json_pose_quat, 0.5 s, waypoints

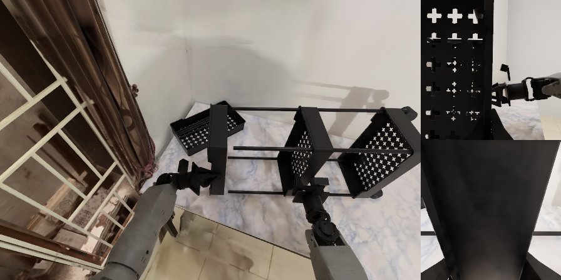R 521 -271 148, 99 -6 -16, -6 -100 0, 46. L 508 41 196, -5 -92 40, -100 6 1, 5. Base. Head 0 52. Camera 162 59 833, 62 1 -79, -1 -100 -2
{"right": {"position": [0.521, -0.271, 0.148], "rotation": [0.018, 0.760, -0.024, 0.649], "gripper": 0.046}, "left": {"position": [0.508, 0.041, 0.196], "rotation": [0.609, 0.380, -0.396, 0.573], "gripper": 0.005}, "base": [0.000, 0.000, 0.000], "head": [0.000, 0.913]}

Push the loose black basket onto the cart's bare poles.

{"right": {"gripper": 0.002}, "left": {"position": [0.514, 0.023, 0.185], "rotation": [0.608, 0.377, -0.395, 0.576], "gripper": 0.000}}
